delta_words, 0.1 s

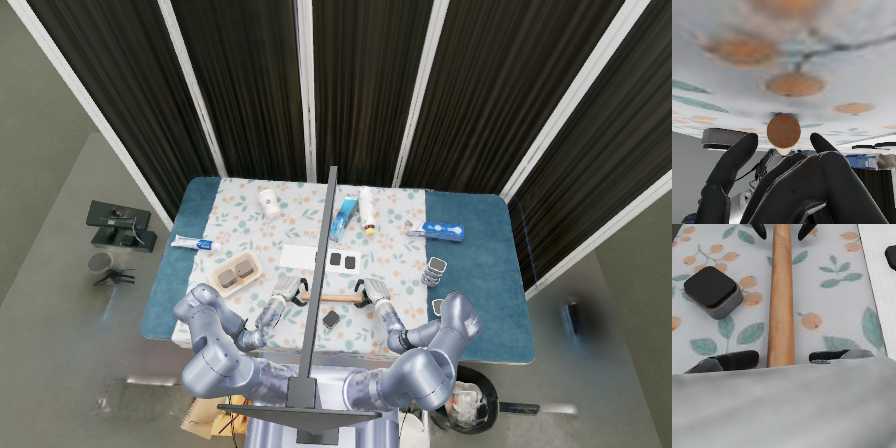R 90 1306 481, -76 64 0, 4 5 100, 44, tips -13 90 125, -25 126 141, -30 80 93, -38 85 71, -52 85 59. L -92 1308 485, 82 57 -6, 4 6 100, 43, tips 22 89 121, 42 127 137, 34 78 80, 43 82 63, 56 84 49. Camera 1329, 1 86 52, 100 -1 0

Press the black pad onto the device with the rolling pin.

R left 1 down 7 tipaway 0 close 2t500500500i500500500 L right 1 down 8 near 1 tipaway 0 close 2
